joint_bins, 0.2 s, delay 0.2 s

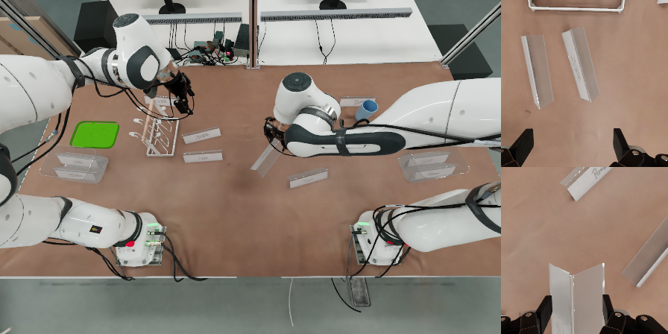R joints 24 3 30 -126 -3 130 93, 316 -87 210, 2 1 -100, -60 -80 -2, 60. L joints -16 -5 -10 -127 -12 128 -108, 478 270 268, 3 -18 -98, 100 1 3, 89. Camera -53 22 936, 35 1 -94, -1 -100 -1

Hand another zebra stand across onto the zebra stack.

128 133 124 134 127 128 143 60 123 134 123 136 131 128 116 254
